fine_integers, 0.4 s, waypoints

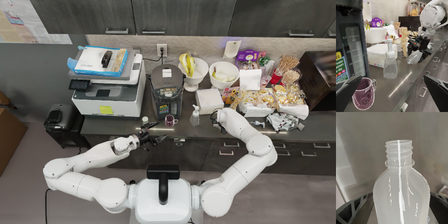R 526 -392 29, 31 -21 -93, 93 -11 34, 62. L 405 35 178, 55 -82 -17, -83 -55 0, 86. Camera -174 -25 1209, 57 2 -82, 2 -100 -1
52620,-39162,2902,20949,18109,1442,6245,40538,3461,17783,17904,-9580,15019,8617

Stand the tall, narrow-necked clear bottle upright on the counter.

51985,-38530,8109,20937,18088,1472,3832,40527,3443,17798,17917,-9569,15023,8700
